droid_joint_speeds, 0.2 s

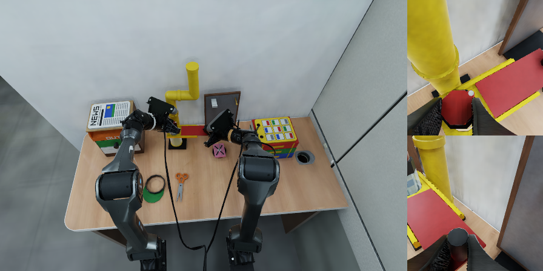R joints -13 107 -57 -89 -46 54, 445 -72 118, 61 63 -48, 72 -70 0, 17. L joints -1 103 -77 -35 43 55, 456 77 156, 50 -40 -77, -56 -82 6, 29. Camera -118 -34 916, 55 -2 -83, -7 -100 -2

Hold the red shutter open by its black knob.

[0.00, 0.00, 0.00, 0.00, 0.00, 0.00, 0.89, -0.05, 0.00, 0.04, 0.08, -0.06, -0.05, 0.78]
